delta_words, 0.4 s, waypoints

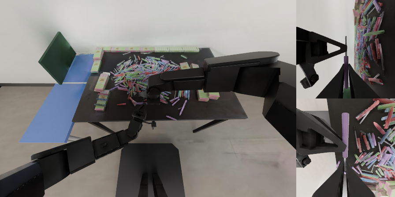R 27 493 254, -1 100 -1, 0 1 100, 4. L -21 505 245, 35 -9 93, 1 100 9, 10. Base. Camera 626, 0 87 50, 100 0 0

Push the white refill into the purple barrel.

R left 9 down 1 tipaway 0 close 4 L left 1 tipaway 0 close 7 B500500500
